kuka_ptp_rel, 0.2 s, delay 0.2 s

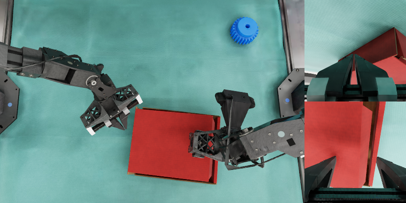R joints 24 1 33 -5 48 124, -128 -149 89, 1 15 -99, -11 -98 -15, 65. L joints 3 12 32 -42 38 -89, -65 75 56, -40 -27 -88, 56 -83 0, 0. Camera -160 13 786, 22 -2 -98, -1 -100 2

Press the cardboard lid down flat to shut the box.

R: PTP_REL {A1 0.61, A2 0.04, A3 1.62, A4 -1.75, A5 -2.99, A6 2.17}
R: GRIP(66.0)
